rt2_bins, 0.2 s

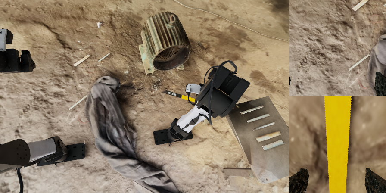R 173 -461 24, -1 0 -100, 90 -44 -1, 65. L 272 307 320, 46 0 -89, -1 -100 -1, 94. Camera -103 -22 778, 40 -16 -90, -18 -98 10

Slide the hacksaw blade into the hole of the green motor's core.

0 128 128 124 128 128 128 75 128 128 128 128 128 128 0
